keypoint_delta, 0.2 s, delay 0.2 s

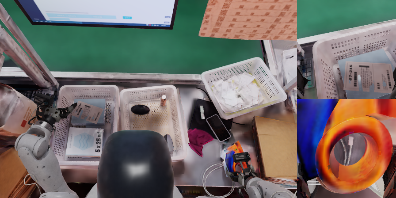R 448 1155 140, -3 87 49, 99 -4 14, 107. L -379 953 428, 26 26 93, 96 0 -27, 121. Camera 1259, 1 91 41, 100 -1 0

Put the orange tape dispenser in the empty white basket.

R440454565498488475404501515
